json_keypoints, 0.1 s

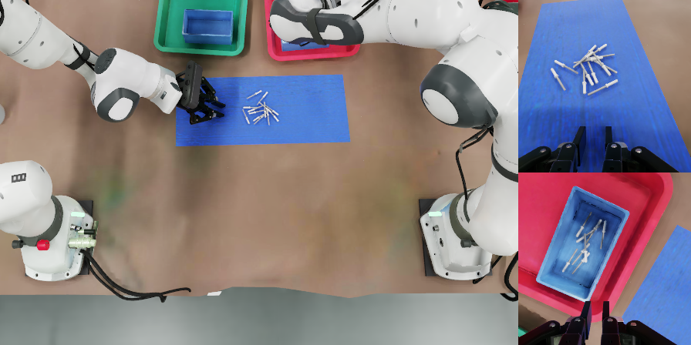R 491 -93 108, -2 0 -100, -86 -52 2, 16. L 313 104 17, -7 -69 -72, -99 11 0, 24. Camera -158 -23 1257, 23 1 -97, 0 -100 -1
{"right": {"points": [493.6, -93.4, 227.8, 506.1, -83.8, 107.5, 475.5, -102.2, 108.1]}, "left": {"points": [322.0, 187.2, 103.4, 291.3, 106.5, 17.2, 335.1, 101.9, 17.2]}}

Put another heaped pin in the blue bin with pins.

{"right": {"points": [458.9, -74.5, 223.8, 474.3, -66.3, 103.8, 443.1, -84.0, 103.9]}, "left": {"points": [323.1, 187.3, 101.6, 292.1, 106.8, 15.3, 336.2, 102.2, 15.1]}}
